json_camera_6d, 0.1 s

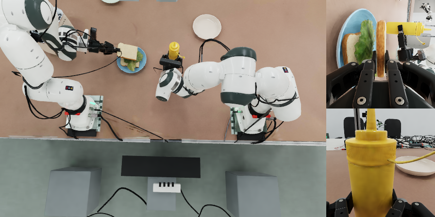R 69 -357 1195, 22 -87 44, 97 22 -6, 62. L -288 -369 1178, 94 8 33, 34 -18 -92, 15. Camera 1172, 0 -21 -98
{"right": {"position": [0.069, -0.357, 1.195], "rotation": [0.048, -0.445, -0.894, 0.974, 0.220, -0.057], "gripper": 0.062}, "left": {"position": [-0.288, -0.369, 1.178], "rotation": [0.013, -0.981, 0.196, 0.340, -0.180, -0.923], "gripper": 0.015}}

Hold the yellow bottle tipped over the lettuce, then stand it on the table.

{"right": {"position": [0.057, -0.359, 1.202], "rotation": [0.054, -0.441, -0.896, 0.979, 0.200, -0.039], "gripper": 0.022}, "left": {"position": [-0.284, -0.355, 1.179], "rotation": [0.028, -0.976, 0.217, 0.348, -0.194, -0.917], "gripper": 0.016}}
